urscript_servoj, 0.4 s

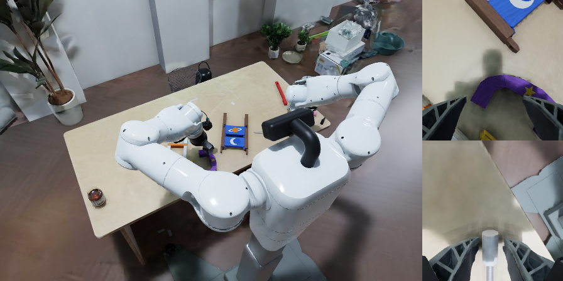R joints 11 -29 -49 -89 -134 -39 -37, 378 -369 18, -2 -4 -100, -87 49 0, 27. L joints -5 -58 32 -89 -73 41 -22, 433 56 66, 4 -28 -96, -95 -31 5, 63. Camera -277 364 1099, 56 -27 -78, -43 -90 0
servoj([0.1849, -0.5137, -0.8556, -1.5449, -2.3419, -0.6782, -0.6445]) # right
rq_move(168) # right
servoj([-0.0892, -1.0097, 0.5624, -1.5527, -1.2799, 0.7234, -0.3912]) # left
rq_move(52) # left

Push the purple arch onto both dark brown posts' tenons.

rq_move(164) # right
servoj([0.0361, -0.9448, 0.3512, -1.7384, -1.9605, 0.9073, 0.4334]) # left
